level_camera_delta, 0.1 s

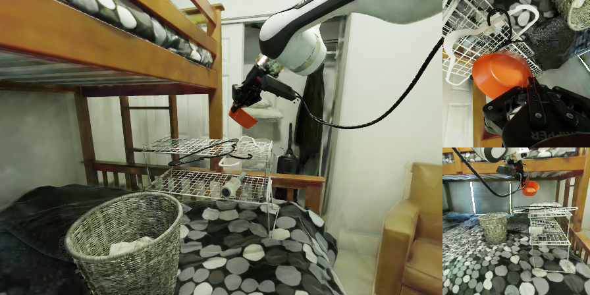R 48 23 770, -54 73 41, -77 -23 -60, 5. Camera 556, 0 21 98, 100 0 0

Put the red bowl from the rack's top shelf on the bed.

R519517452498507492495
